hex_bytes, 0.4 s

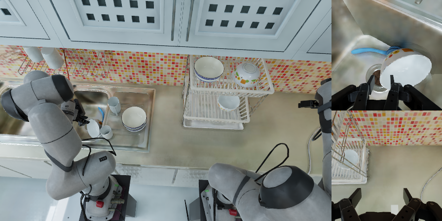R 675 715 470, 3 88 48, 100 0 -6, 88. L -523 1170 630, 34 91 23, 50 3 -86, 38. Camera 1109, 2 85 52, 100 -2 0

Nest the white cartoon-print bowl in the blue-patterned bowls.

8008008008008008000137FF8038C180B8057FE929
